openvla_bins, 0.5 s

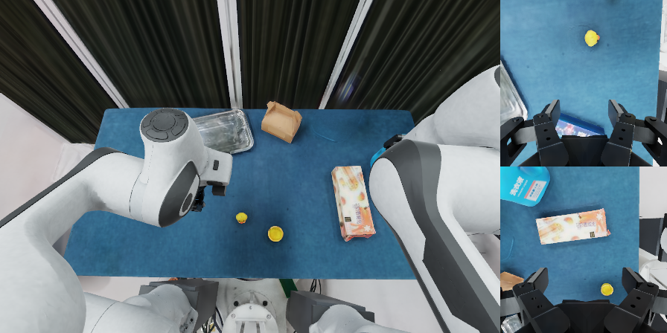R 285 36 566, 2 36 93, -9 93 -35, 85. L -124 65 692, 0 39 92, -10 92 -39, 58. Camera 867, -1 -38 -93

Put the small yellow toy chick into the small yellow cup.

128 128 128 128 128 128 255 167 156 163 128 128 128 174
